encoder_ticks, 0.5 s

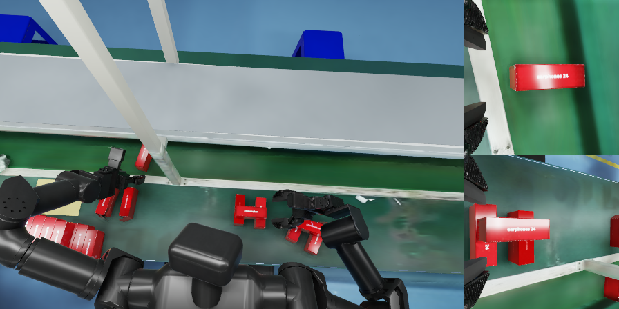R joints 28 -58 -26 -144 -18 36 75, 268 -201 171, 1 67 -74, 100 -2 0, 65. L joints 26 127 -12 -121 119 6 11, 406 376 82, 42 -9 -90, -21 -98 0, 64. Camera 71 -46 1277, 35 1 -94, 5 -100 1
2364,1383,1756,411,1847,2456,2906,65,2349,3496,1908,669,3402,2114,2176,64

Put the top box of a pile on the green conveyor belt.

2256,1342,1926,372,1826,2533,2788,64,2349,3496,1908,669,3402,2114,2176,64
